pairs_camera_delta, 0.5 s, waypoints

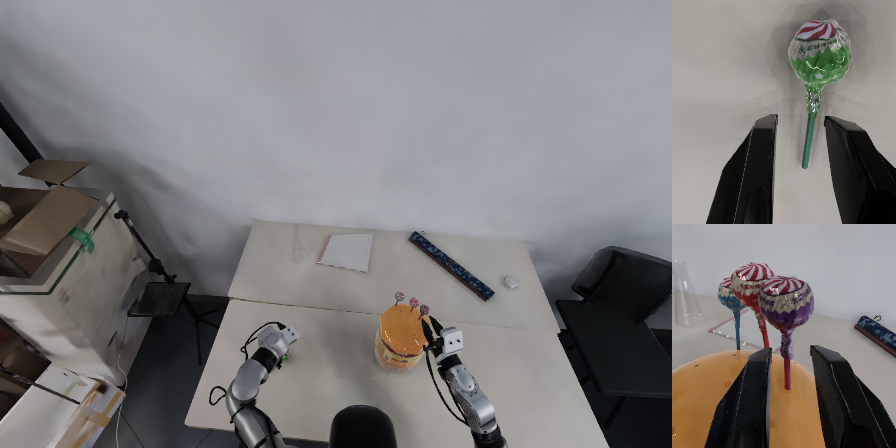R 250 264 859, -28 -68 68, 96 -18 21, 17. L -190 433 1007, 1 66 75, 70 53 -47, 21. Camera 1064, 3 -69 -72

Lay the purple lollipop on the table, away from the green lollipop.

R: position x=-7 y=-9 z=+21 rotation rx=-0.7 ry=-0.2 rz=-0.2 grip=-1 | L: position x=+6 y=-48 z=-35 rotation rx=+9.7 ry=+7.7 rz=-7.0 grip=+1
